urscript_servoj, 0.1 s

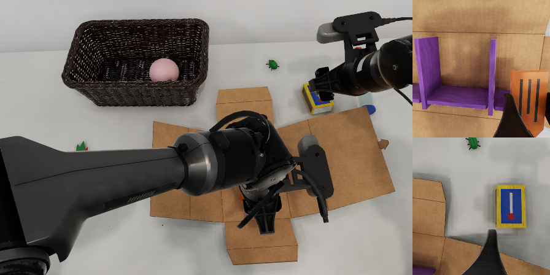R joints 15 102 -58 -4 22 6, 407 -207 111, 48 8 -87, 17 -98 0, 62. L joints -62 114 -76 8 45 20, 216 -55 72, 14 -9 -99, -99 -7 -14, 29. Camera 6 11 625, 50 4 -86, -1 -100 -5
servoj([0.2632, 1.7722, -1.0136, -0.0748, 0.3843, 0.1104]) # right
rq_move(97) # right
servoj([-1.0766, 1.9907, -1.3181, 0.1402, 0.7936, 0.3416]) # left
rq_move(180) # left

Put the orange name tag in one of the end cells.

rq_move(96) # right
servoj([-1.0984, 1.9996, -1.3493, 0.1570, 0.7591, 0.3429]) # left
rq_move(196) # left
